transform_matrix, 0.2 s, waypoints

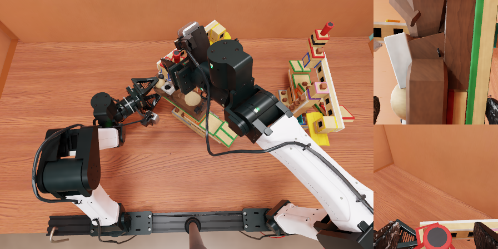R 387 51 373, 74 60 -30, 63 -78 0, 60. L 422 127 155, 57 -82 -2, -5 0 -100, 95. Camera 60 34 796, 34 -1 -94, -3 -100 0
right matrix: 0.231 0.626 0.745 0.387 0.183 -0.780 0.599 0.051 0.955 -0.002 -0.295 0.373; gripper: 0.060
left matrix: -0.818 -0.047 0.574 0.422 -0.574 -0.003 -0.819 0.127 0.040 -0.999 -0.024 0.155; gripper: 0.095

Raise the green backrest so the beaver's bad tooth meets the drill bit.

right matrix: 0.219 0.631 0.745 0.381 0.177 -0.776 0.605 0.043 0.959 0.000 -0.282 0.377
left matrix: -0.814 0.001 0.581 0.422 -0.581 0.003 -0.814 0.119 -0.002 -1.000 -0.002 0.190; gripper: 0.096
